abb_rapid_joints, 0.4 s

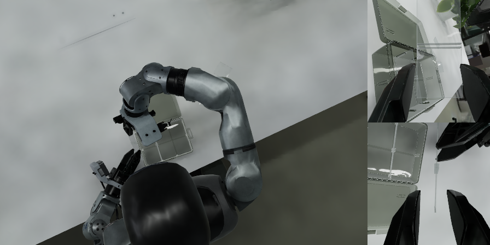R joints -113 -30 91 25 21 -52 66, 219 52 167, -32 32 -89, -10 93 36, 26. L joints 21 14 29 -42 -75 68 -24, 165 82 116, 63 -75 -18, -27 -43 86, 46. Camera 117 -45 864, 10 -5 -99, -39 -92 1
T_ROB_R: MoveAbsJ [-112.6,-30.0,91.4,25.5,21.3,-51.6,65.8], vmax, fine, tool0;
T_ROB_R: g_MoveTo 25.7;
T_ROB_L: MoveAbsJ [21.0,13.6,28.9,-42.2,-75.2,67.6,-24.1], vmax, fine, tool0;
T_ROB_L: g_MoveTo 46.2;

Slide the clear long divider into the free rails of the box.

T_ROB_R: MoveAbsJ [-112.4,-29.9,91.1,25.8,21.3,-51.6,65.7], vmax, fine, tool0;
T_ROB_R: g_MoveTo 26.4;
T_ROB_L: MoveAbsJ [21.0,12.9,28.4,-42.3,-75.3,67.0,-25.1], vmax, fine, tool0;
T_ROB_L: g_MoveTo 35.2;
